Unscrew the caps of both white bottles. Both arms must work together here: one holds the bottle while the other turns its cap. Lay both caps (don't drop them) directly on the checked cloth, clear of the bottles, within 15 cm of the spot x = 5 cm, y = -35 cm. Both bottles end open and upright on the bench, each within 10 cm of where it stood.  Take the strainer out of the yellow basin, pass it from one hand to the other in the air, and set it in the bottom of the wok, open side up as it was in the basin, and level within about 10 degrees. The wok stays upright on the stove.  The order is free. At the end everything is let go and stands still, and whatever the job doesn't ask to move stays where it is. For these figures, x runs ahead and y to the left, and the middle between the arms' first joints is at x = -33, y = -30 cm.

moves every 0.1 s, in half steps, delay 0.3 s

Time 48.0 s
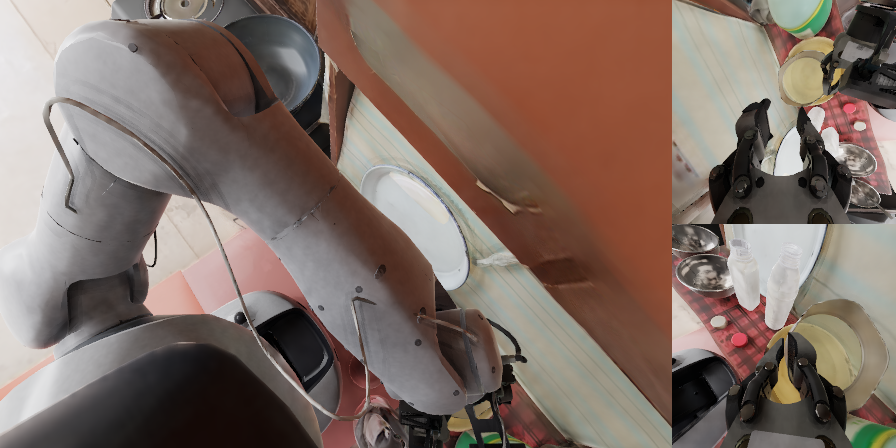C576 R548679224518535592595469493004e490642104 L558636225551581472414547481033e472553290

R493484483513488479497 L515512468492500491500
R496488486510490482497 L514508475492500491500
R498494490504494490497 L507504485497500495500
R498494493502496491497 L505506488498500496500e505496485
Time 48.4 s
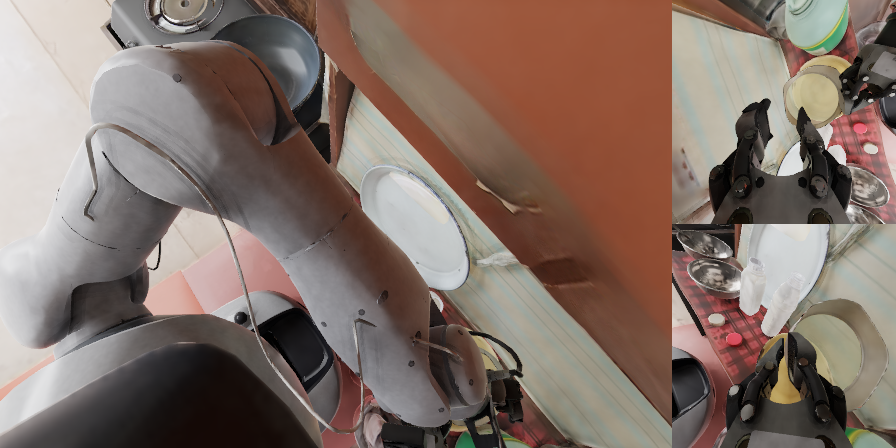C576 R545674221514521597588452498004e488637102 L562638219560574469420555475033e476556288

R497490495506496490497 L508506488497498495500e506498484
R498492493506496490497 L506504490497498495500
R498494493504496493497 L506504490
R498492496504496493497 L505506488497500497500
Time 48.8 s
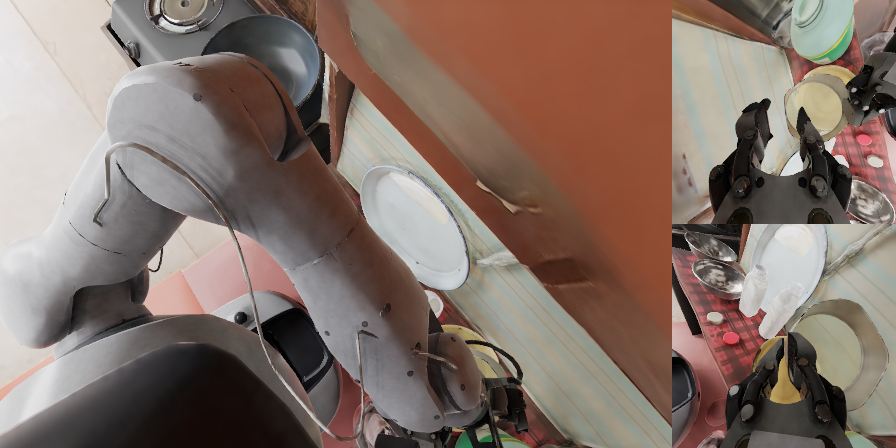C576 R544672219511516598584446499004e489636101 L564639216564570467423558473033e477557286

R498492496504496493497 L505504488
R498494496504496493497 L505506488498500496500
R500496494502496494497 L505504491
R500498497 L501504496
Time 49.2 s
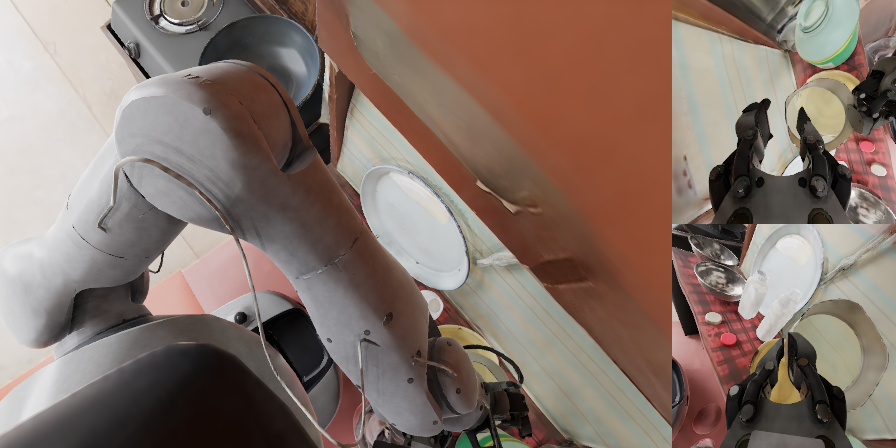C576 R544671219509512599581442500004e489635101 L565639215565568466424559472033e479557285

hold
hold
hold
hold
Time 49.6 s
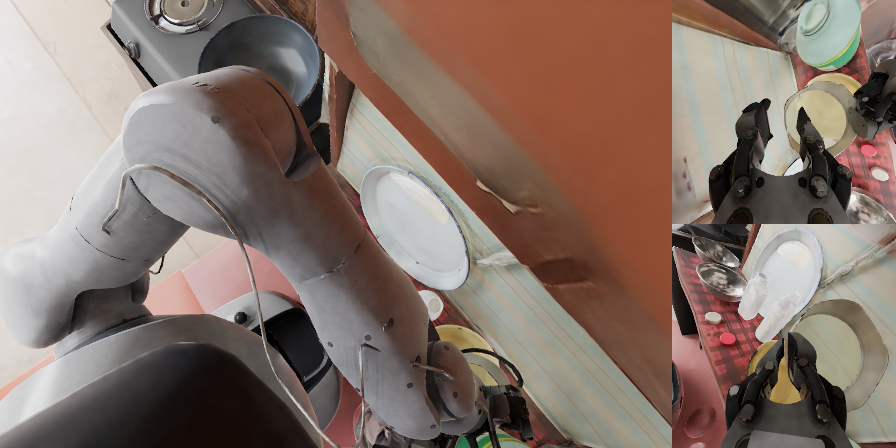C576 R544670218508511599580440500004e490635100 L566639213566567466425560471033e480559284

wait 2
L513518509499498504500
L524532515499496510500
L519530514502494510500
L516524512500496506500
L515522510
L514522512500498503500
L508516507
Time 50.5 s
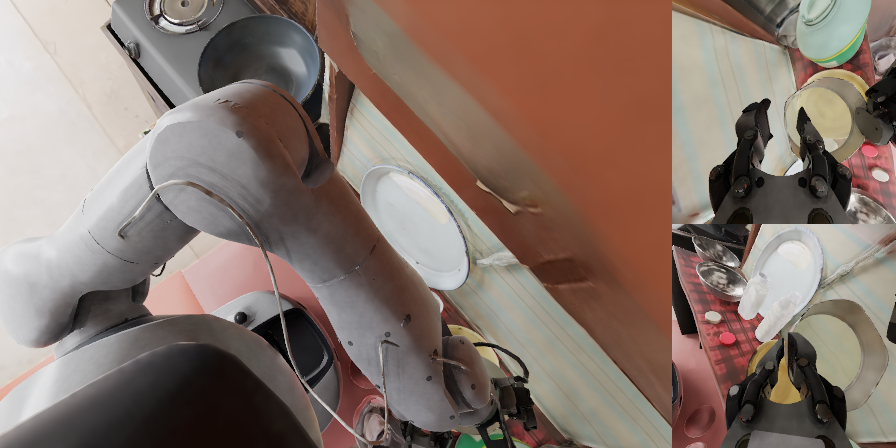C576 R544670218508511599580440500004e490635100 L570645216564570468423556469033e482562284

L505512504e506520511
L505510504e507520514
L505508504
L505508504
